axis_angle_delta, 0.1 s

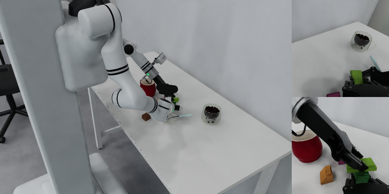R 392 -111 17, 63 54 -56, 66 -75 1, 31. L 401 -92 65, 36 -60 -71, -76 -64 15, 30. Camera -294 -915 780, 45 70 -56, 84 -55 0

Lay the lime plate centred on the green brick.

right position: 0.0 0.0 0.0; rotation: 0.07 -0.77 0.63 0.1; gripper: 1.9
left position: -0.3 -0.5 -0.3; rotation: 0.63 0.51 -0.59 0.3; gripper: 1.9
